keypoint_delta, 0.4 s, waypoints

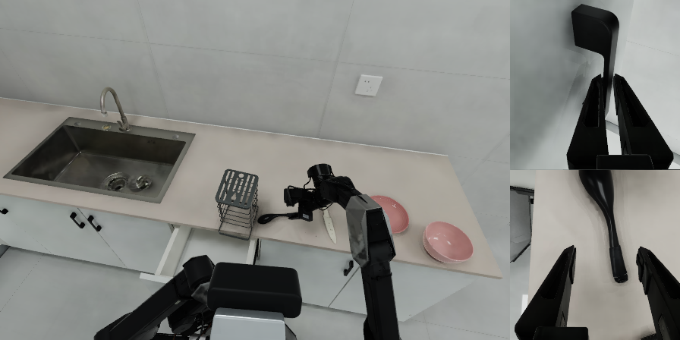R 145 786 528, -54 82 21, 7 -21 98, 46. L -190 1007 278, -11 86 49, -15 47 -87, 8. Camera 876, 2 74 68, 100 -2 0

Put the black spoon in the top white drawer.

R513509512497498496499497505 L500500500501496507499504493
